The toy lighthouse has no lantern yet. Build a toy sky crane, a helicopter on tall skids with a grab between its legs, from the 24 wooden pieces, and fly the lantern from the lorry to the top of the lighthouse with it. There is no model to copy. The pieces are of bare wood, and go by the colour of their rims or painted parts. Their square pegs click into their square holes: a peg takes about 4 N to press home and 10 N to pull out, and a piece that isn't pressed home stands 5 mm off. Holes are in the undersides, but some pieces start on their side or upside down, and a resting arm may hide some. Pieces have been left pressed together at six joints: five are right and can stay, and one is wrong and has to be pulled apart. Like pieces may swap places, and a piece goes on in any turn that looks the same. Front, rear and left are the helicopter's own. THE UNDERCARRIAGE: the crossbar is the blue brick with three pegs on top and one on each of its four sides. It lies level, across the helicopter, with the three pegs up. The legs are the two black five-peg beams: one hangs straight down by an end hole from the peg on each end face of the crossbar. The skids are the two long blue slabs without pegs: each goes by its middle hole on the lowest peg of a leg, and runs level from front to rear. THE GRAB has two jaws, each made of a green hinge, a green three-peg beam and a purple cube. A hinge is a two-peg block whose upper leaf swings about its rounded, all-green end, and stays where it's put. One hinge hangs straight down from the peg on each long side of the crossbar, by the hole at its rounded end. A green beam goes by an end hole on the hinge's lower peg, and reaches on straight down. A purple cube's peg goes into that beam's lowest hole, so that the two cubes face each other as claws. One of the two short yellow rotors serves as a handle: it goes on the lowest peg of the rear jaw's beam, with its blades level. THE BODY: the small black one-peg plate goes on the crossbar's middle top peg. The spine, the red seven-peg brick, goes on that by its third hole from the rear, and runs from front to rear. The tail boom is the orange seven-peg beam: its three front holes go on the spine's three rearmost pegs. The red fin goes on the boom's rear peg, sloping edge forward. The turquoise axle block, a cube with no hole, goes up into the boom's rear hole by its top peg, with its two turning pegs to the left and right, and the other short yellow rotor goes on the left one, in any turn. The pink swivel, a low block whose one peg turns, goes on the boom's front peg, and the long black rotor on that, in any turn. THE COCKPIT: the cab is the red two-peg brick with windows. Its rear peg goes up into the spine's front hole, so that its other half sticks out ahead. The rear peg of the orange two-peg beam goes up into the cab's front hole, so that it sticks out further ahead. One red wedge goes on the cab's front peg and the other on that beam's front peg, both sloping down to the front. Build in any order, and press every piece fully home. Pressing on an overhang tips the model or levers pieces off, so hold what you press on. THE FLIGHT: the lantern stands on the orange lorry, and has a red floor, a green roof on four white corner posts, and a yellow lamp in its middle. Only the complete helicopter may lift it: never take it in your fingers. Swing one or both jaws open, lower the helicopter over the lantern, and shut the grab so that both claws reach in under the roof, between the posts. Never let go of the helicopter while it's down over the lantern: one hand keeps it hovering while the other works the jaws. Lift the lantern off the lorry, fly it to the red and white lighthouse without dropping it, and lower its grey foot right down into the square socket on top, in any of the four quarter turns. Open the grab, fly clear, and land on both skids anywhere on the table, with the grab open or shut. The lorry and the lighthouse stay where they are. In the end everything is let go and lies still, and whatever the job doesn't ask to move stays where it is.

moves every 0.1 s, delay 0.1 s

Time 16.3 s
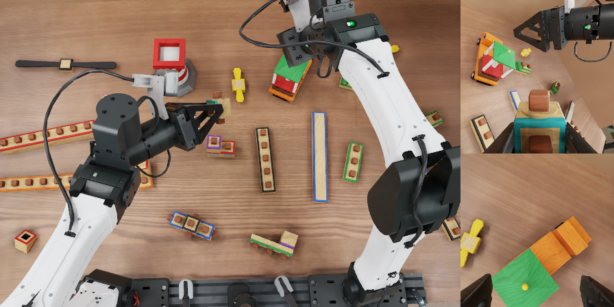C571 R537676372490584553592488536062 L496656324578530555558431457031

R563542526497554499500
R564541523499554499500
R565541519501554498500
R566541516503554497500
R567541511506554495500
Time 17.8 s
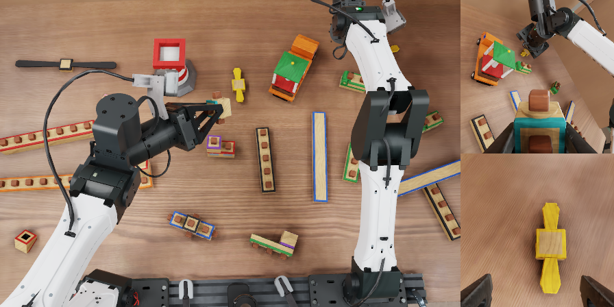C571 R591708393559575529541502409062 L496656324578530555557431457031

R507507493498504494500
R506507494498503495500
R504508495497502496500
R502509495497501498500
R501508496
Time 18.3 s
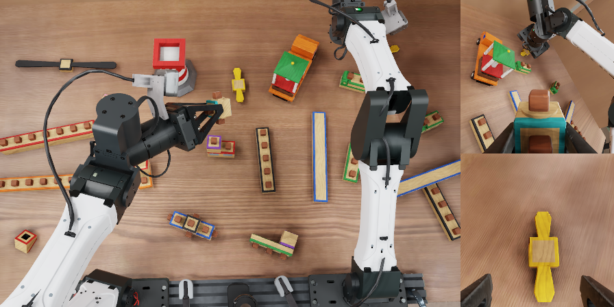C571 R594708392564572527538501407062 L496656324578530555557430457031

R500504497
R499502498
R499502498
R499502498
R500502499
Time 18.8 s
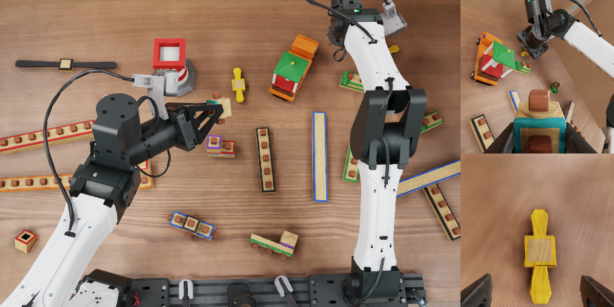C571 R594710392565572526537499407062 L496656324578530555557430457031

hold
hold
hold
R506507501
R513514503499499501500
R517517505
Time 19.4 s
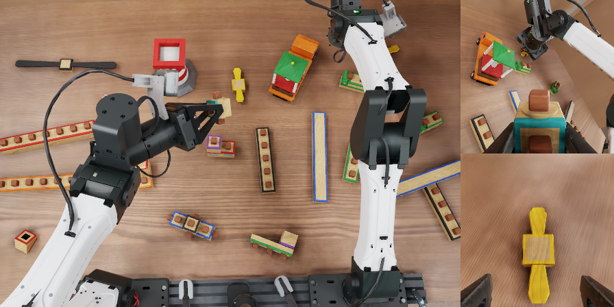C571 R594711391565572525538499407062 L496656324578530555557430457031

R519519506
R517519506
R513516507
R509510508
R508505509502498501500
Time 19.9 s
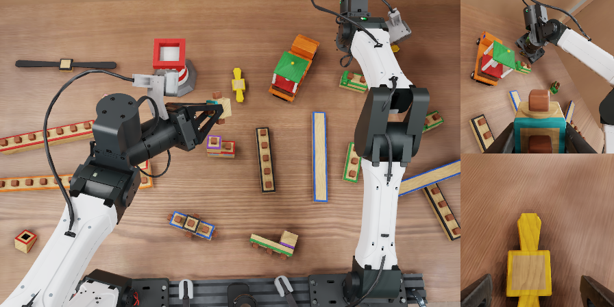C571 R601719392565573523537497407062 L496656324578530555557430457031

R506500510503498501500
R505499508502498501500
R503499506
R502499506
R502499506
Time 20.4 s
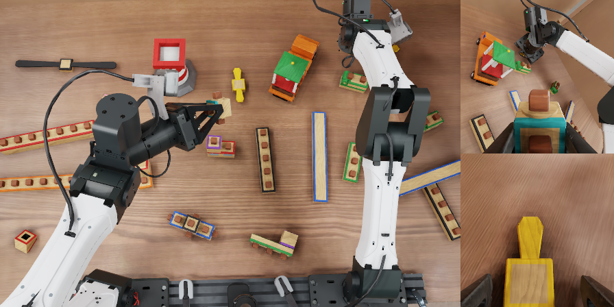C571 R602720393564573524538497408062 L496656324578530555557430457031

R502498506
R502499505
R502498504
R501496505502500500460
R500496504502500500460
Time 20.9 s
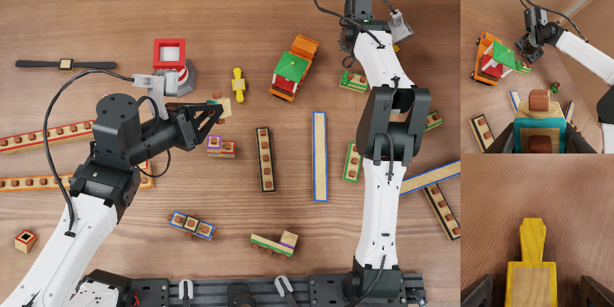C571 R602721393564573525539497408051 L496656324578530555557430457031

R500496503502500500460
R500496503502500500470
R500496501501500500470
R500496501501500500470
R500496501
R500496501
R500496501
R500496501
R500496501
R500496501
R500496501
R500497501
R500497501
R500497501
R500497500
R500497500
R500497500
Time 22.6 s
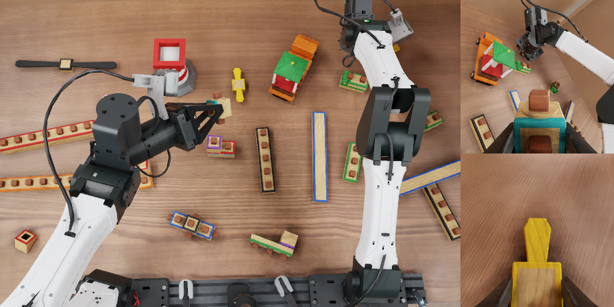C571 R602720394563573526539499408030 L496656324578530555557430457031

R500497500
R500497500
R500498500
R500498500
R500498500
R500498500
R500498500
R500498500
R500498500
R500498500
R500498500
R500498500
R497489500 L506513493500506501490
R494480501500498501490 L513526485500513502490
R485464503499496502490 L518542474499522503490
R478451505500493504490 L522557465498527504490
R465442505500489507490 L520561460499529502490
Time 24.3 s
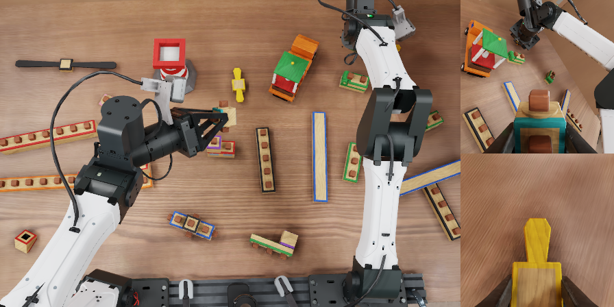C571 R602716393562575523540495408031 L499661320584530546552431450031

R450440502498484510490 L518558458501528500490
R437448497496480513490 L512555463500523499490
R430458492495477514490 L508553467500518499490
R425472485493475516490 L504537477500511500490
R422480479491474517490 L502523483498507501490
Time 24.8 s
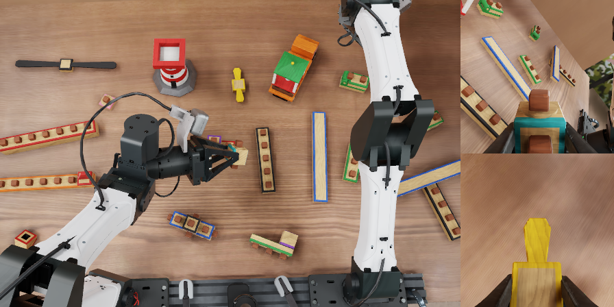C571 R583693390546584529558496419031 L505681309593530522536431438031

R421487471488473518490 L501511489500504500490
R422494464486472518490 L500509492500503500490
R424498459485472518490 L500510492
R426497454485472518490 L500511492499503501490
R428494450486473518490 L500509494
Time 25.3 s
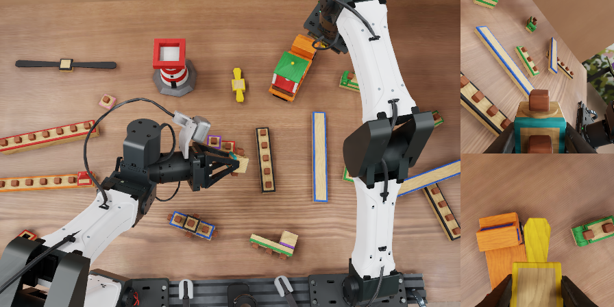C571 R554682377517594529582503443031 L505683307594529518534431436031

R430492447486473518490 L500506497
R434490442486474518490 L500504498
R436490440486474518490 L500502499
R440492436486474518490
R443493435486474518490
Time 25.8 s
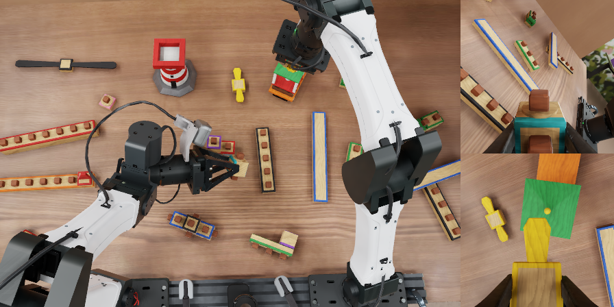C571 R530674355489598517594515470031 L505685306594530516533431436031

R447504432485475518490
R450515432485476518490
R457527435487479517490
R463532438488482515490
R473531446489487510490
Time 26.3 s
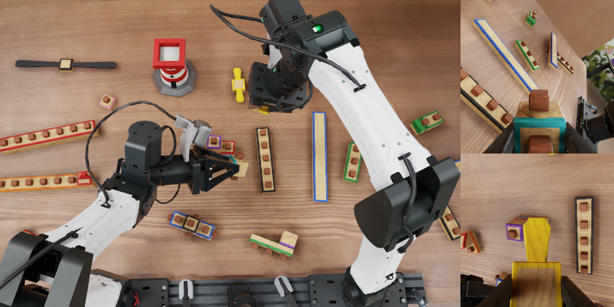C571 R513674330468595498595532495031 L505685306594530516533431436031

R479527455491491507490
R486520471493495505490
R491514482494497503490
R494510489495498502490
R494510491495499501490
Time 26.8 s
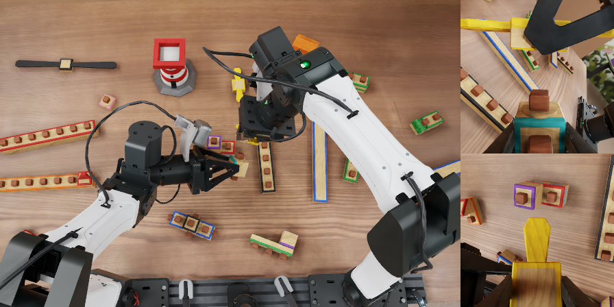C571 R508680319462592491592538502031 L505685306594530516533431436031

R495510491495499501490
R495510491495499501490
R496508493496499500490
R497506496
R498505498
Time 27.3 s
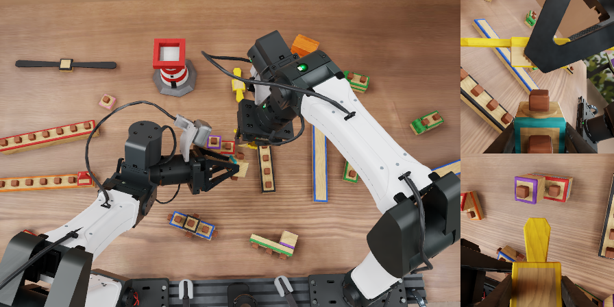C571 R507681317461591488592539502031 L505685306594530516533431436031

R499505499
R500504500
R500504500
R500503500
R500503501
R500503501
R500503501
R500502501
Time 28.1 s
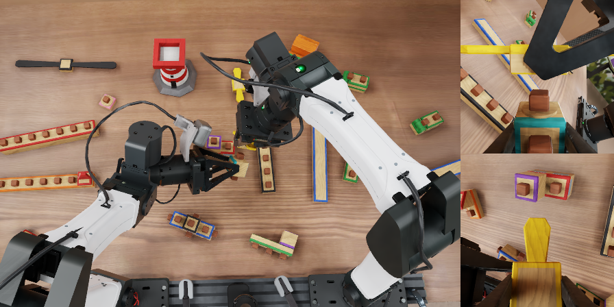C571 R507682316461591487592539501031 L505685306594530516533431436031

hold
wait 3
R500501497500499500490
R501503493499498499490
R500504492
R500504492
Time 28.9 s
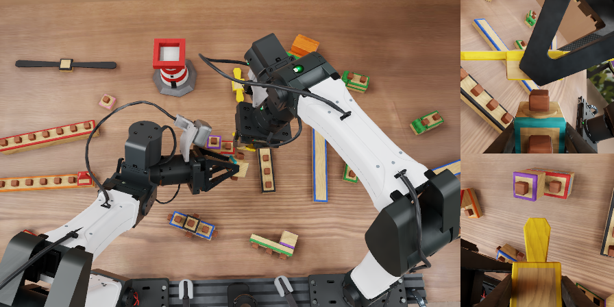C571 R507683316462591486592539502031 L505685306594530516533431436031

R501502494
R501500496
R501499498
R501499498
R501499497
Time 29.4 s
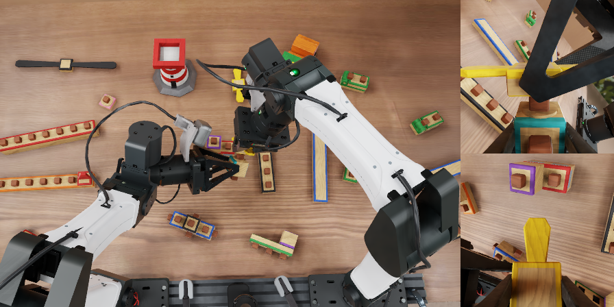C571 R506684314463591484592538502031 L505685306594530516533431436031

R501499496
R501497497
R501496497
R501496497
R501496497
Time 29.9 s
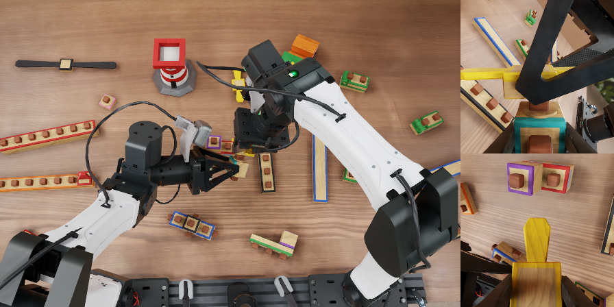C571 R506685314463591484593538502031 L505685306594530516533431436031

R501496497
R501496497
R500497498
R500498499
hold
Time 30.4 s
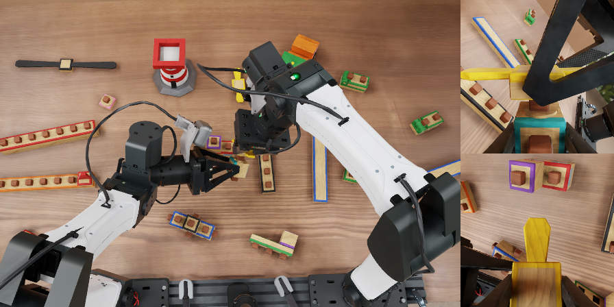C571 R506684313463592485592538503031 L505685305594530516533430436031

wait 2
R502500501
R504500501500501500490
R504500501
R503500501
R502500501
R502501502
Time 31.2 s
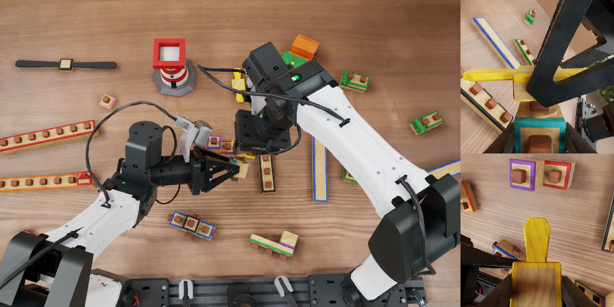C571 R507684313462592485592538503031 L505685305594530516533430436031

R502500501
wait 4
R501498503
R501496505
R500494508
R500491511
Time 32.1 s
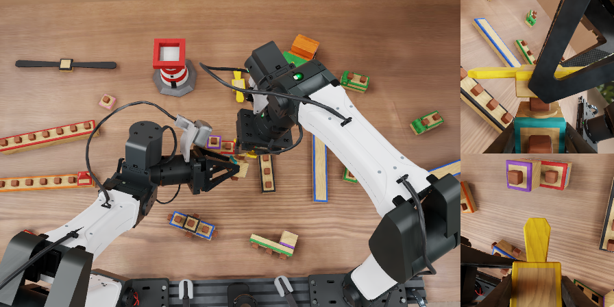C571 R508684313463592485593538501031 L505685306594530516533431436031

R497492512502498501490
R495495512503498502490
R495499509
R495500507
R495500507
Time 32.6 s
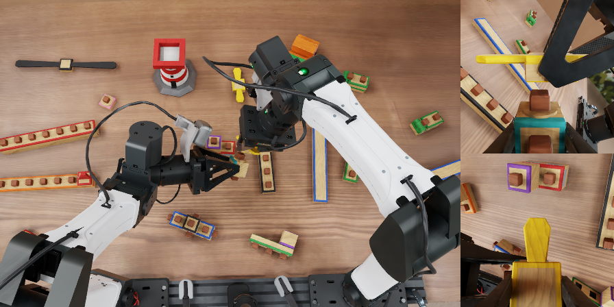C571 R509682314462592486592538501031 L505685306594530516533431436031

R495500507
R496500506
R497501503
R498500502
hold
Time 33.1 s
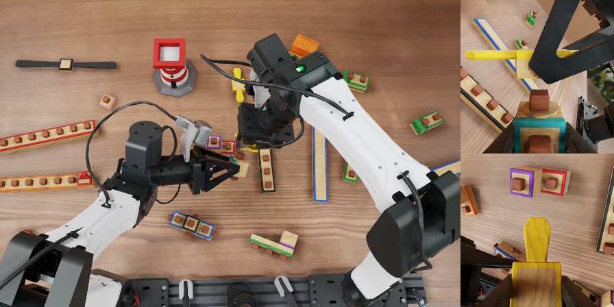C571 R508682315462592486592538503031 L505685306594530516533431436031

hold
hold
hold
R500497507 L500500500499501498490
R501493513500502500490 L499499501498502495490
R499498506 L499500500496504493490
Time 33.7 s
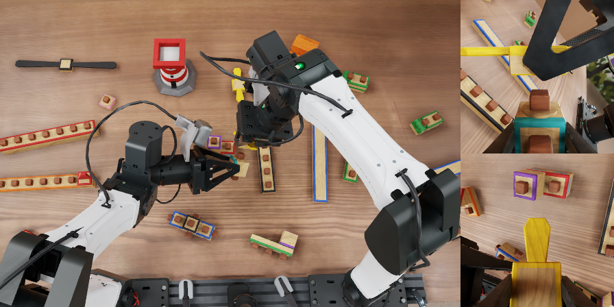C571 R507681317462591486592539503031 L505685306594529516532431435031

R496505494 L497504498493505493490
R497507490 L496505497494503496490
R499506490 L497504497495502498490
R500503491 L497503498497500499490
R500502491 L497503499
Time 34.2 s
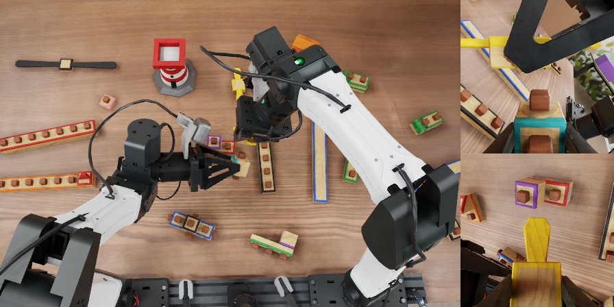C571 R507682319461591487592539501031 L505684306597523511524428435031

R500502491 L497504500
R500502491 L497505499
R500499494 L498505499
R501496497 L498504498
R501496499 L499504498
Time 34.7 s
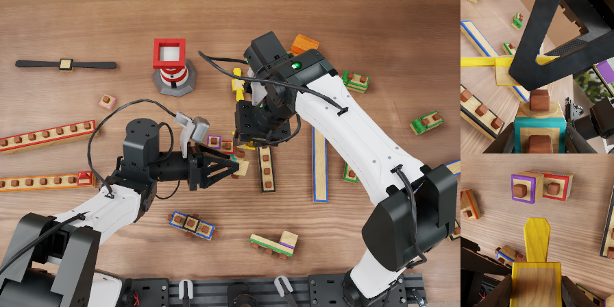C571 R507683317462591485592539501031 L505684306597522511524427436031

R501498499 L499503498
L499502499
hold
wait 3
R503498506 L502500499501498503490
R506494512 L503500499502496507490
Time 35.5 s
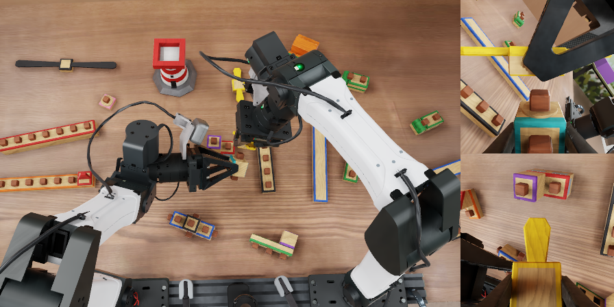C571 R507682316462591486592539501031 L504685306597523511525426438031

R502498506 L503498499505493510490
R497503501 L503493502510492511490
R497506499 L502493504510494508490
R500506498 L501496506508496505490
L501497505506498503490
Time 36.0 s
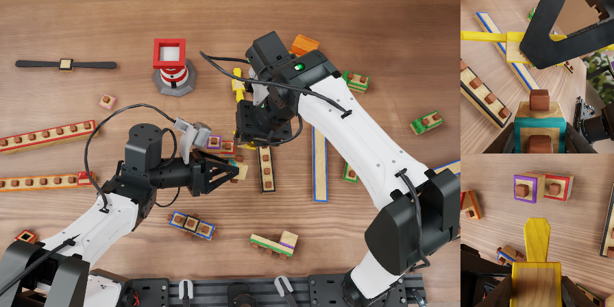C571 R507682317462591487592539501031 L505685305593532517536429440031

L502496503505499502490
L502496502504499502490
L503496501504500502490
L503495501504500501490
L502494502503500500490
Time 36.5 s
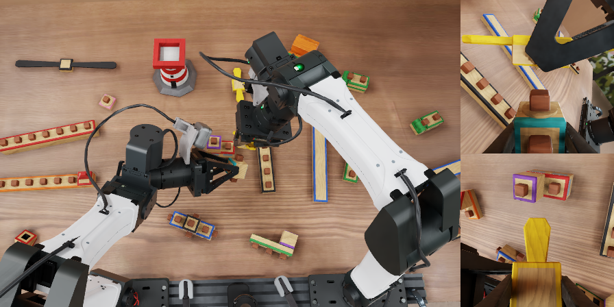C571 R507682316462591487592539501031 L505686305592534519538431439031

L501495502
L501496502
L501496502
L501497502
L501497502
L501498501
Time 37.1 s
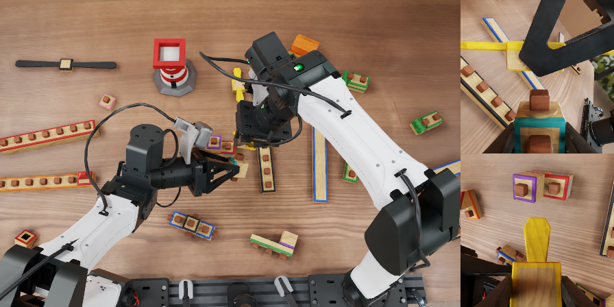C571 R507682316462591487592539501031 L505685305592534520539432438031

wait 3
R500502496499499499490
R500503492498498498490
R499504491498498498490
R499503492
R500502493
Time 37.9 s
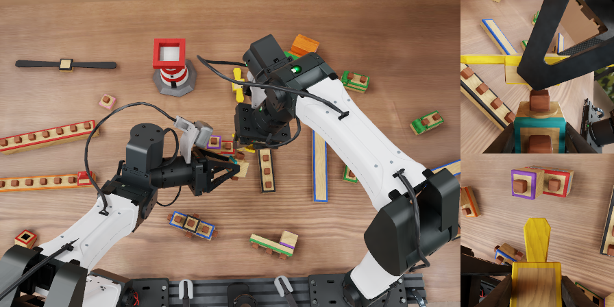C571 R506683315463592485593538502031 L505685306592534520539432437031

R500501495
R500499496
R500498497
R500498497
R499499496
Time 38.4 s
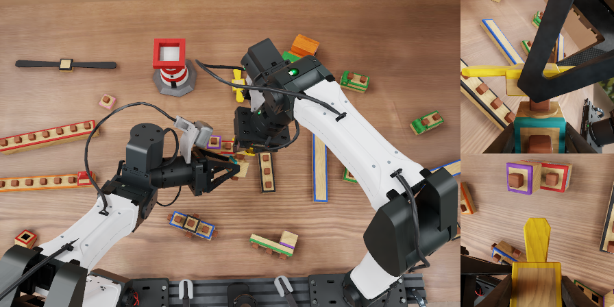C571 R507684314464592484593537501031 L505685306592534520539432437031

R499498497
R499498497
R499498497
R499498497
R499498497
R499498497
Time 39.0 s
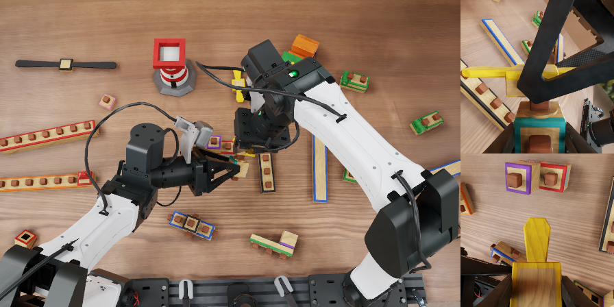C571 R507685314464592485593536502031 L505685306592534520538432437031

R498498498
R498498498
R498498498
R498498498
R499499499
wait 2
R499498499
R498498498
R498497498
R498496498
R498496498
R498497499
R498498500
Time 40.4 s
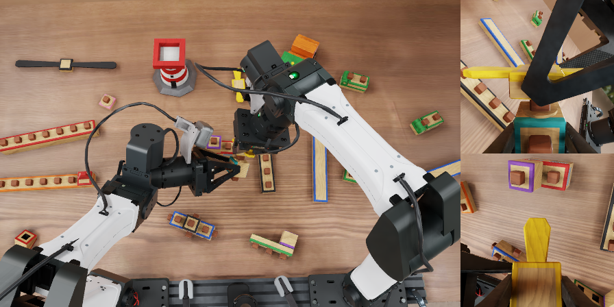C571 R506684313464592485593537502031 L505685305592533520538432437031

R499498500
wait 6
R499499501
R499499501
R499499501
R499499501
